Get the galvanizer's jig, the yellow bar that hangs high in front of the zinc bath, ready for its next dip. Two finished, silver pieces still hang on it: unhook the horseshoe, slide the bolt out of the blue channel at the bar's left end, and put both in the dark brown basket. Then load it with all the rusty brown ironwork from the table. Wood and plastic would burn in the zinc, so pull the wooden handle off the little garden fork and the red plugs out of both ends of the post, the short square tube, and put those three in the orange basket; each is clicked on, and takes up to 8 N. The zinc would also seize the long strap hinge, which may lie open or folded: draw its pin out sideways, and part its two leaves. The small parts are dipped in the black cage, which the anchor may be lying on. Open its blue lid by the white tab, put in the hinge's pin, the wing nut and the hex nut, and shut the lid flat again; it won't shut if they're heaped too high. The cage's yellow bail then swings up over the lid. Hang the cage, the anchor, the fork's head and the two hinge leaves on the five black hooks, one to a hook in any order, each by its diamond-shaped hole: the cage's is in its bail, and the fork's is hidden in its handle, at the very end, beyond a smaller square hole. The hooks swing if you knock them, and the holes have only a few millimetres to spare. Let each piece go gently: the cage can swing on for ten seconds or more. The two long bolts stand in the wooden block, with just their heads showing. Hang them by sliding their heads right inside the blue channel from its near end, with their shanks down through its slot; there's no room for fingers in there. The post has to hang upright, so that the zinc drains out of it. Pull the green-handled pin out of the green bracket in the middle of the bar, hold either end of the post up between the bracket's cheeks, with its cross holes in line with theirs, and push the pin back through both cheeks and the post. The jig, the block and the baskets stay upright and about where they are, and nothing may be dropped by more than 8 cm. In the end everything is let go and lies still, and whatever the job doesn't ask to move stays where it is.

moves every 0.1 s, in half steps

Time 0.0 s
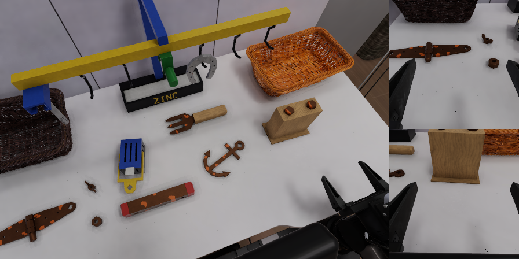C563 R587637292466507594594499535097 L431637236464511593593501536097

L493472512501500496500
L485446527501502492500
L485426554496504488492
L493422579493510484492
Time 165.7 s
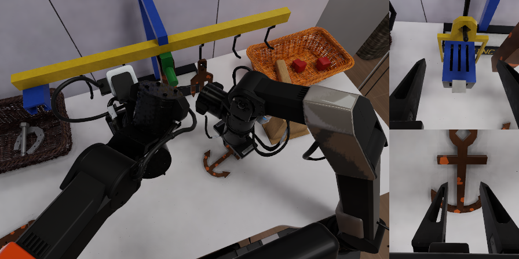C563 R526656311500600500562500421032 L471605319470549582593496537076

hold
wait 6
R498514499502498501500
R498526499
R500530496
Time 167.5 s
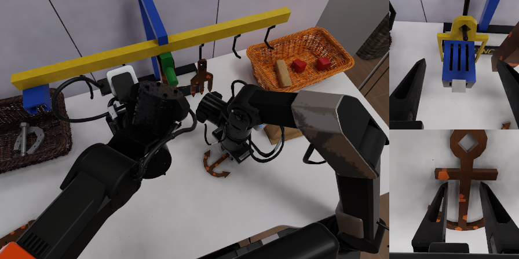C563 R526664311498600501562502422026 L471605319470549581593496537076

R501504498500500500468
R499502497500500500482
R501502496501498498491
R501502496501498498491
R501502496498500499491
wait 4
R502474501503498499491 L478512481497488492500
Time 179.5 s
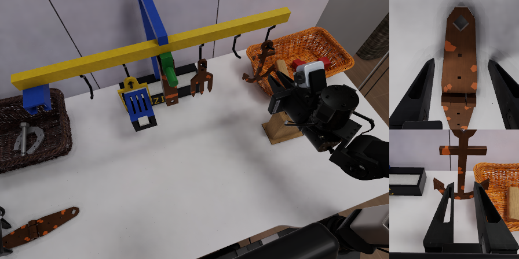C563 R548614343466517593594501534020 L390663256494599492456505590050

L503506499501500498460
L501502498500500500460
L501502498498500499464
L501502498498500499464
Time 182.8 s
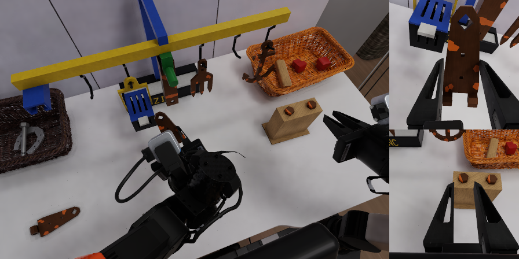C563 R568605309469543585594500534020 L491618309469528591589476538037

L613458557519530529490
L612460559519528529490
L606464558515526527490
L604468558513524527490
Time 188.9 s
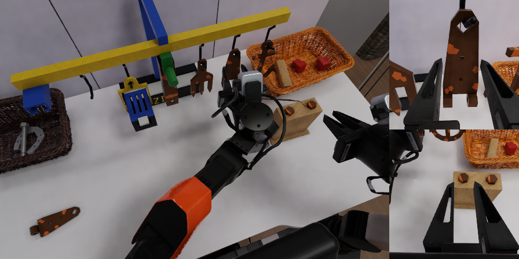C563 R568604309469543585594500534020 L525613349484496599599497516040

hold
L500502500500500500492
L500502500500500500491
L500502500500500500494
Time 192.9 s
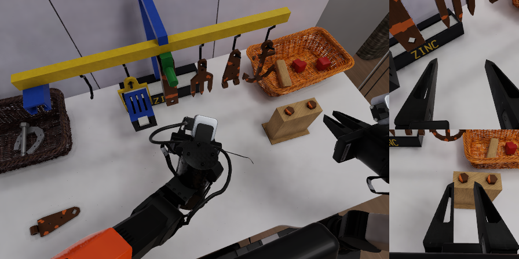C563 R568604309469543585594500534020 L501626316509537593596521482050

L384496429468520516500
L386500430467520517500
L387504432469520518500
L385508436469518518500
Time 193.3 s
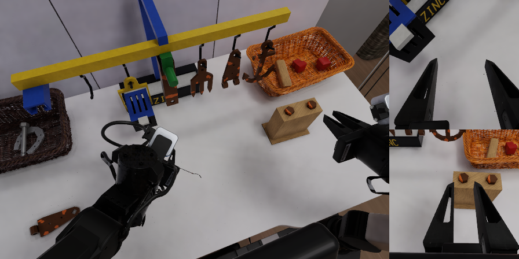C563 R568604309469543585594500534020 L481630303517560578587528460050

L385512438467516517500
L384516440467516517500
L384516444467516517500
L384518446467516517500
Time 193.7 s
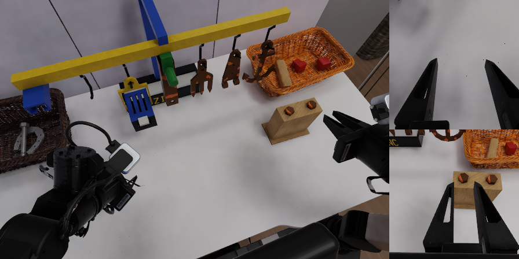C563 R568604309469543585594500534020 L463636291518578560576528442050

L385520447467514519500
L385524447465514519500
L388526446465514519500
L385534447462514520500
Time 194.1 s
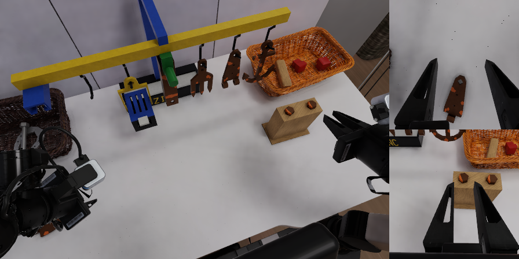C563 R568604309469543585594500534020 L440640278511592536560523423050

L388534446460514519505
L388536446461514517505
L402536453466512515500
L419536460472508513500
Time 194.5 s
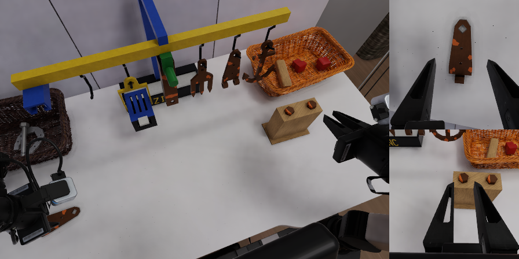C563 R568604309469543585594500534020 L421646268501599513547511412054

L452538481482502508500
L475540497490498505500
L492540505494498504500
L497542503
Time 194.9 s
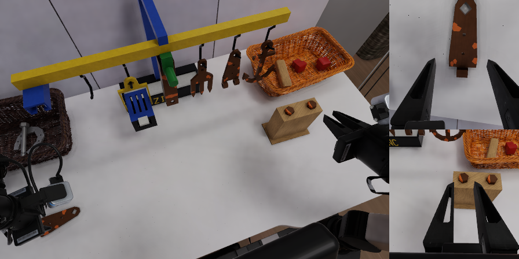C563 R568604309469543585594500534020 L415652267497600507547508412054

L501528503
L502512501
hold
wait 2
L503516499
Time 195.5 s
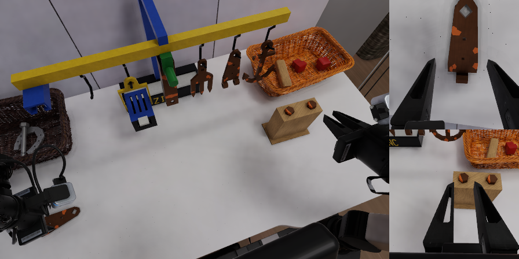C563 R568604309469543585594500534020 L415655268497600507547507412054

L504528500
L506532496
L503528497497502501500
L503520497
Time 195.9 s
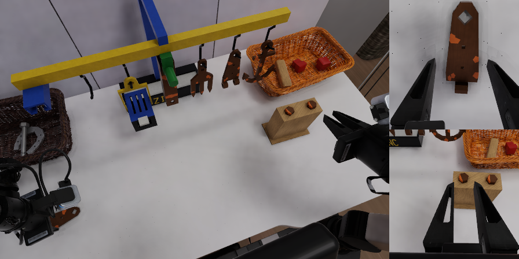C563 R568604309469543585594500534020 L416660267496600506546507412054

L503516499
L503516499
L502518501
L503518499
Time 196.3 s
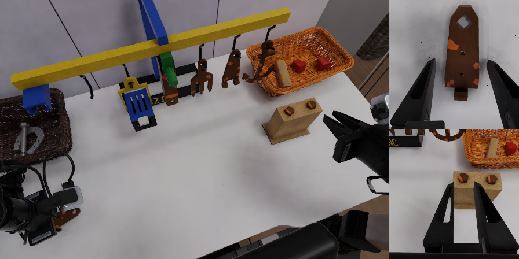C563 R568604309469543585594500534020 L416663267496600506546508411054

L501516498
L501512498498500499460
L500506500498500499460
L500504500500500500460
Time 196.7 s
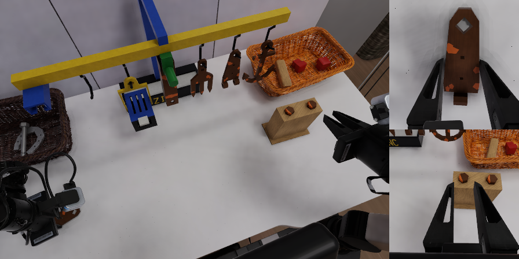C563 R568604309469543585594500534020 L416664267496600506546507411037

L500502500500500500465
L500502500500500500465
L500502500498500499465
hold
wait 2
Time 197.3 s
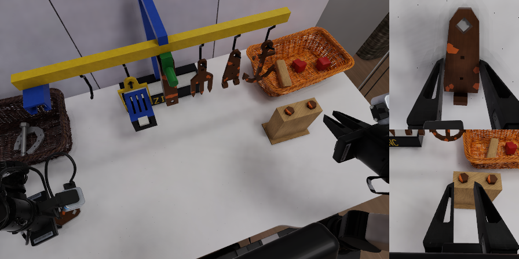C563 R568604309469543585594500534020 L416664267496600506546507411037

hold
R493518508492492488507 L501474503503498499490
R485536518485484477507 L503444503505496498490
R486554535477476472510 L508436512515488495490
R484570545469468471506 L513440522526482495490
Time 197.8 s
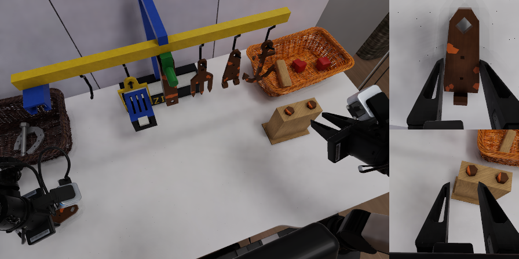C563 R564610311462554576587493549028 L417659268499600507549507413037

R503562559470468482509 L523442528536474490490
R510554564474466494506 L532434534546466486490
R525540563483478504507 L535426537551462485490
R530530557489484511505 L537422536553462484490
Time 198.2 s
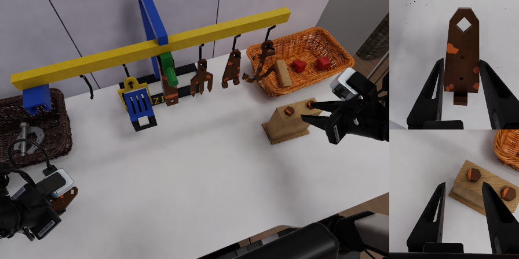C563 R565619321446564554569497572039 L423648275504593535573521435037

R519530544493492508500 L539422537557464486490
R509536538 L541420533557464486490
R496540526 L545418533555464485490
R493544519 L545418534555464485490
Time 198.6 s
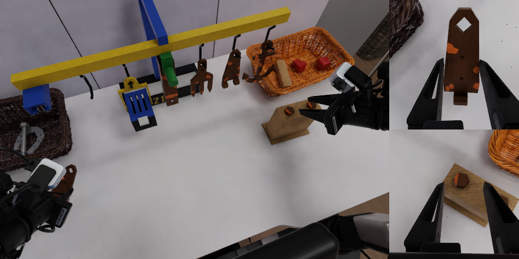C563 R566624327443563553568500574040 L429636283498576565591528470037

R494530510 L545420533555464485490
R496516505 L548422531555464485490
R499506502 L550422532555466485490
R499504502 L552424533556468483490
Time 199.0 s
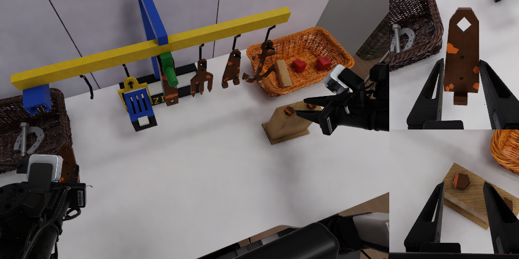C563 R565626328443564552568500574040 L435622291481549585597522509037

R499504502 L552428533552468482490
R499504502 L552434533550468481490
R500504500 L548446531543474484490
L544464530532480489490
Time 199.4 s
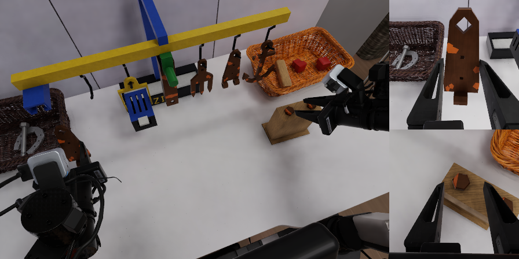C563 R565626328443564552568500574040 L442609296464522590593504536037

L533480536517488494490
L526492542507498498490
L515496544
L510498540
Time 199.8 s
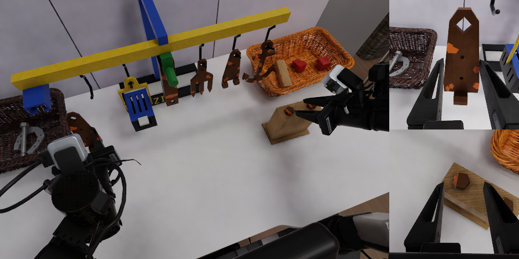C563 R565626328443564552568500574040 L447609304461519590592501539037

L505496526
L500494511
L497492503
L496488500
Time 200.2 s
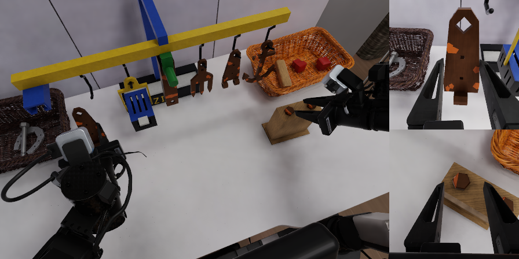C563 R565626328443564552568500574040 L448610306461519590592502539037

L496488500
L496488499
L496490499
L498492499
L498494499
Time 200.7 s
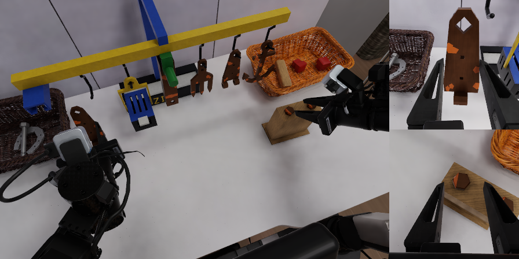C563 R565626328443564552568500574040 L447609306461518590592501539037

hold
hold
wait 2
L513502511501502503490
L527504525
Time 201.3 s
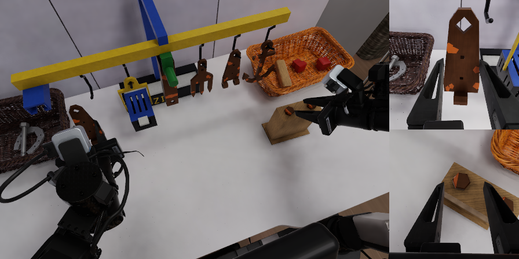C563 R565626328443564552568500574040 L447607307461517591592500539037

L535508531
L539516532
L526514521
L513510510
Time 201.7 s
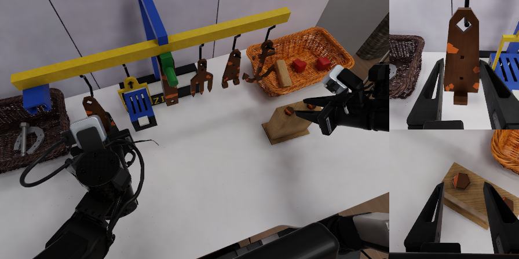C563 R565626328443564552568500574040 L452609312462517591592501539037

L503510510
L501508515
L496510520
L493514523
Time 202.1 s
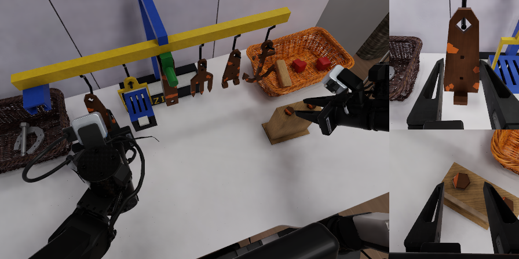C563 R565626328443564552568500574040 L452609313462516591592501538037

L493516523
L494516521
L495514519
L495512519
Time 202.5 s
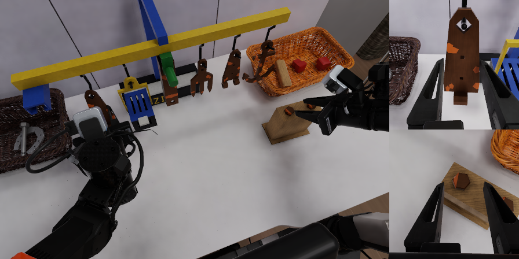C563 R565626328443564552568500574040 L451611317462517591592501538037

L496510516
L496508516
L496506516
L494504515
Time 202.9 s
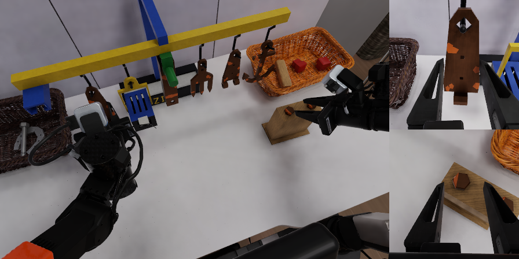C563 R565626328443564552568500574040 L450612320462517591592501539037

L496506509
L498506506
L501506503
L501504503
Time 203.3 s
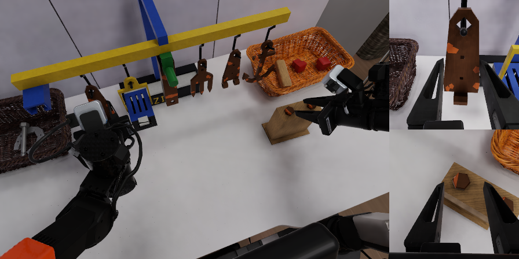C563 R565626328443564552568500574040 L450612321462517591592501539037

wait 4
L500504500
L500504500
L500506500
L501506498
L501506498502500501507
L501506498
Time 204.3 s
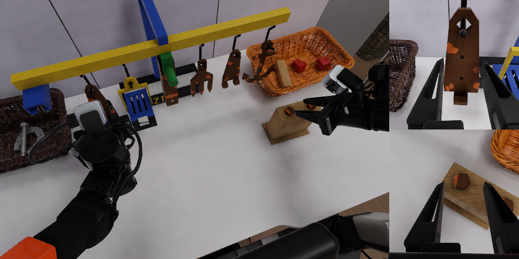C563 R565626328443564552568500574040 L450612321462516591592500539037

L500506500500500500514
L500504500
L501504498498500499506
L501504498
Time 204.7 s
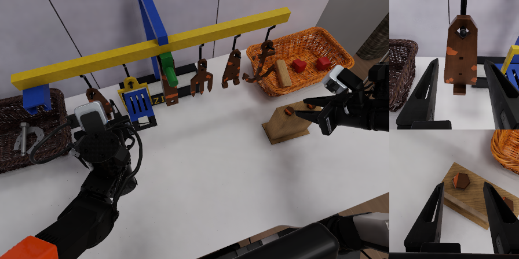C563 R565626328443564552568500574040 L450612321462516591592501539048

hold
hold
hold
hold
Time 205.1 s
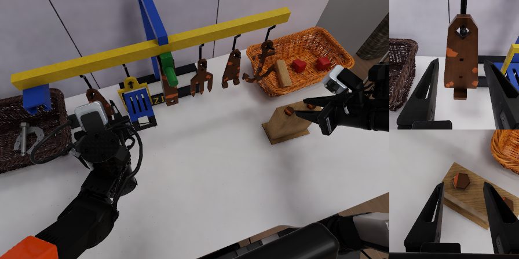C563 R565626328443564552568500574040 L450613321462516591592501539047

hold
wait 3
L509498476
L519498452
L526492439
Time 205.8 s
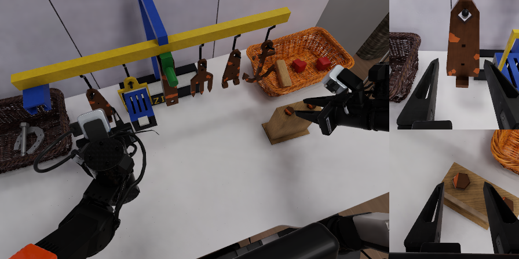C563 R565626328443564552568500574040 L451614316461518590592502540047

L526486439
L517486462
L508490484
L501494496
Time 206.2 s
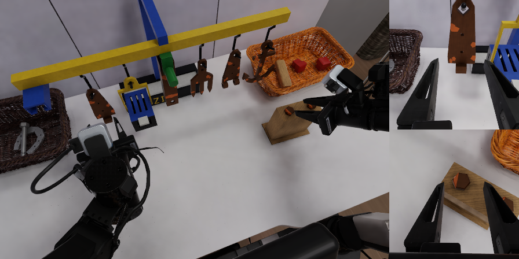C563 R565626328443564552568500574040 L453612310462517591592501539047

hold
hold
hold
hold
R503488497502484501500
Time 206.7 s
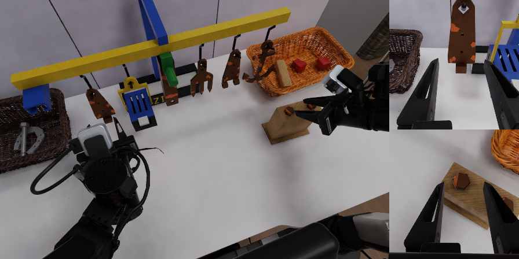C563 R565626327442564550566500575040 L454612310462517591592501539047

R507476494502470501500
R516466498499464502500
R516464498499458502500
R515480506497470501500
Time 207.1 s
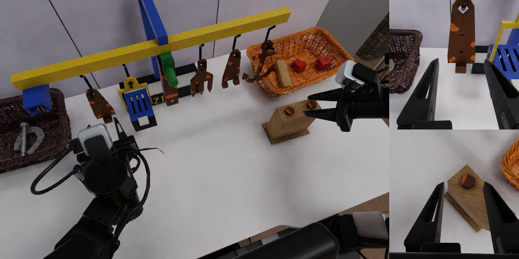C563 R566620325430563534542497591040 L454612310462517591592501539047

R511494511493482502500
R501516513494490500500
R497528518494496500500
R492538516
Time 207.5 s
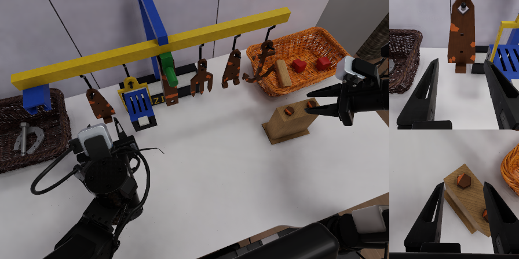C563 R566622327428563528536499593040 L454612310462517591592501539047

R489544513496500499500
R493530506
R497510501
hold
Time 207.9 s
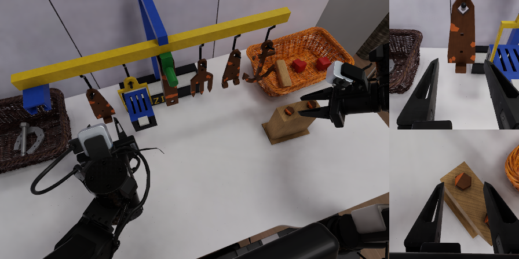C563 R565626328428564527536500593040 L454612310462517591592501539047

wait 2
R494514504
R489526506497502501500
R488530504
R490524503500502500500
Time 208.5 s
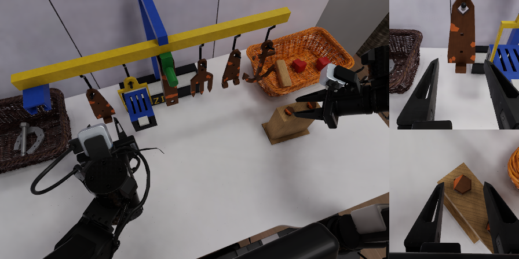C563 R564630330428564528537501593040 L454612310462517591592501539047

R493516502
R496512500
R496512500
R495514502
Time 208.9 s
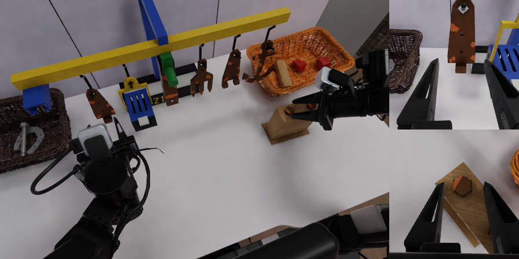C563 R563633330429564528537501593040 L454612310462517591592501539047

R493514502
R493514502
R497510501498500499460
R500504500498500499460
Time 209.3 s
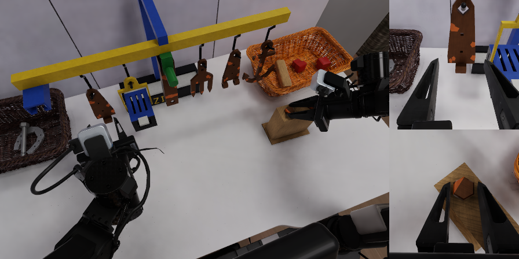C563 R562635330429564528537501593024 L454612310462517591592501539047

R500500500500500500473
R500500500500500500481
R500500500500500500481
R500500500500500500481
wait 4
R500476500
R500454500
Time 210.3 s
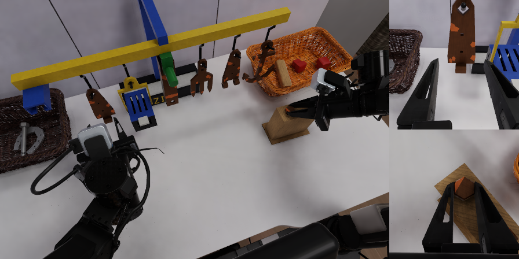C563 R562634330429564528537501593021 L454612310462517591592501539047

R500436500
R502430501
R502428501
R500428500
